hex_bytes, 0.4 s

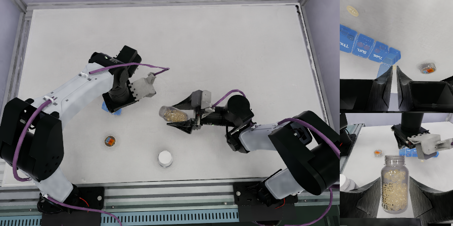R 8 692 207, -100 1 9, 9 1 100, 48. L -185 754 249, -3 100 -4, 40 -2 -91, 7. Camera 795, 0 95 30, 100 0 0

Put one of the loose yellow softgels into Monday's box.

800800800800800800A827FD809849800800800F8C
